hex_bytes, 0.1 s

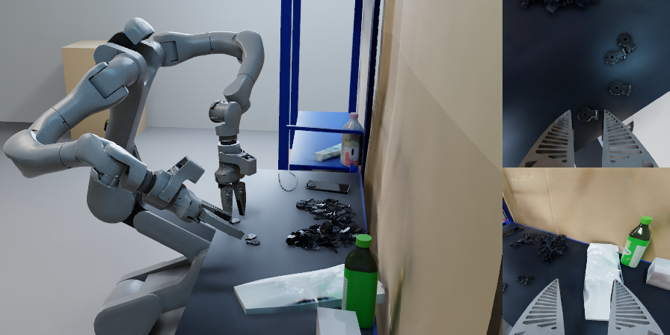R -47 623 1292, 77 57 27, 33 0 -94, 92. L -52 783 1706, 8 99 -7, -64 0 -77, 53. Camera 813, 0 34 94, 100 0 0

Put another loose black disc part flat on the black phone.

8008008008008008003747DB8068387F97F47FF8CA
